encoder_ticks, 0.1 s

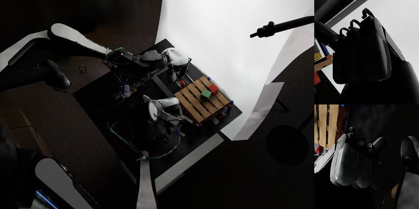R joints 8 -45 35 -24 -60 -64, 349 -217 163, -31 -15 -94, -84 -42 35, 25, tips 37 96 70, 38 46 75, 23 74 6, 39 72 -7, 54 70 -20. L joints 19 -101 99 -101 -41 139, 590 -20 44, 9 -69 -71, 99 13 0, 0, tips 37 -87 69, 35 -60 71, 19 -74 13, 34 -73 0, 48 -73 -14. Camera 27 -540 1142, 33 39 -86, 76 -65 0
2141,1535,2447,1774,1368,1325,25,37,96,70,38,46,75,23,74,6,39,72,-7,54,70,-20,2266,902,3176,900,1584,3631,0,37,-87,69,35,-60,71,19,-74,13,34,-73,0,48,-73,-14

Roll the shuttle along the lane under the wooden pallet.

2141,1535,2447,1774,1368,1325,31,37,96,70,38,47,74,23,74,6,39,72,-7,54,70,-20,2266,902,3177,899,1584,3631,0,37,-87,69,35,-60,71,19,-74,13,34,-73,-1,48,-73,-14
